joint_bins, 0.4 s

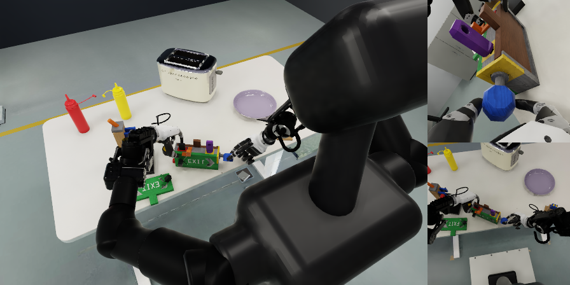R joints 105 -19 -48 99 43 -18 2, 385 -49 55, 15 92 -37, 59 -38 -71, 35, tips -21 114 186, -22 169 203, -34 117 152, -55 123 145, -76 129 139. L joints -52 23 -44 -61 125 -31 -26, 488 95 72, -31 -36 -88, 76 -65 0, 46, tips 20 124 171, 22 203 183, 30 145 130, 52 150 125, 74 154 119. Camera -105 274 811, 58 -31 -75, -47 -88 0

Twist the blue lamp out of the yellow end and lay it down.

126 119 129 135 120 125 128 0 128 128 128 128 128 128 128 128 128 128 128 128 128 128 128 128 128 128 128 128 128 128 0 128 128 128 128 128 128 128 128 128 128 128 128 128 128 128
